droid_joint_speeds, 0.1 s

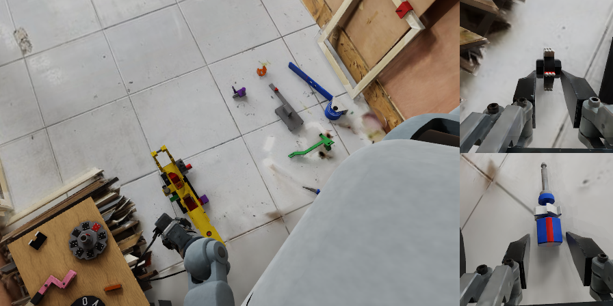R joints -95 30 -26 63 79 35 -40, 14 -354 25, 46 57 -68, 25 -82 -51, 37. L joints 68 -76 17 -86 -41 20 -45, 376 33 43, 61 -3 -79, -3 -100 1, 23. Camera 124 44 1181, 19 -26 -95, -80 -60 0

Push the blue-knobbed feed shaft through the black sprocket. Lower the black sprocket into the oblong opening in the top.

[-0.17, 0.11, 0.40, -0.01, -0.28, -0.17, 0.00, 0.69, -0.04, 0.00, 0.00, 0.06, -0.01, -0.01, 0.04, 0.82]
